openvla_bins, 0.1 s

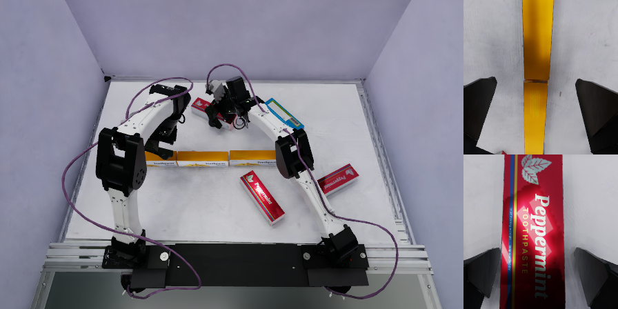R -65 -166 1169, -70 -5 71, 49 -75 44, 91. L -234 -31 987, -48 44 76, -1 -87 50, 91. Camera 960, -1 -49 -87

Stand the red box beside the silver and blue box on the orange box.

128 128 128 129 128 128 255 128 128 128 128 128 128 254
